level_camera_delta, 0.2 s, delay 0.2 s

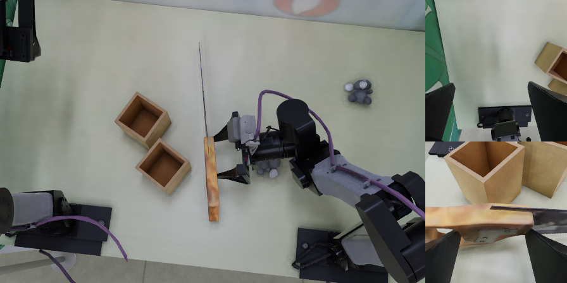R 6 901 150, -97 21 -9, -7 10 99, 76. L -337 680 304, 7 88 46, 99 -1 -13, 87. Camera 978, 0 98 20, 100 0 0

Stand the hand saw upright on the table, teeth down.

R501515498495501498459 L500500500
